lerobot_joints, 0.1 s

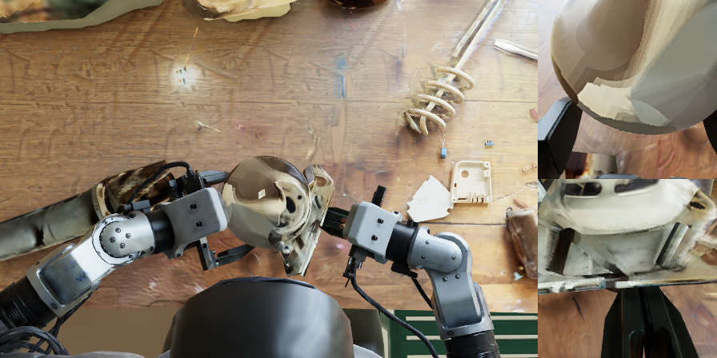R joints 5 -26 8 -17 6 0 60, 176 -50 56, 30 89 -34, 94 -33 -4, 0. L joints -11 69 -31 -39 -40 22 -21, 176 41 70, 24 -80 -55, -95 -31 3, 82. Camera 135 11 865, 11 -1 -99, 2 -100 1
{"right_j1.pos": 4.8, "right_j2.pos": -25.8, "right_j3.pos": 8.3, "right_j4.pos": -17.2, "right_j5.pos": 6.5, "right_j6.pos": 0.2, "right_j7.pos": 60.0, "right_grip.pos": 0, "left_j1.pos": -10.6, "left_j2.pos": 69.3, "left_j3.pos": -30.9, "left_j4.pos": -39.3, "left_j5.pos": -39.7, "left_j6.pos": 22.3, "left_j7.pos": -21.3, "left_grip.pos": 100}

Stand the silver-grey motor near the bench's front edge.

{"right_j1.pos": 7.8, "right_j2.pos": -25.5, "right_j3.pos": 9.2, "right_j4.pos": -17.9, "right_j5.pos": 5.8, "right_j6.pos": -4.1, "right_j7.pos": 60.3, "right_grip.pos": 0, "left_j1.pos": -6.8, "left_j2.pos": 69.6, "left_j3.pos": -30.8, "left_j4.pos": -41.8, "left_j5.pos": -36.8, "left_j6.pos": 19.1, "left_j7.pos": -19.7, "left_grip.pos": 100}
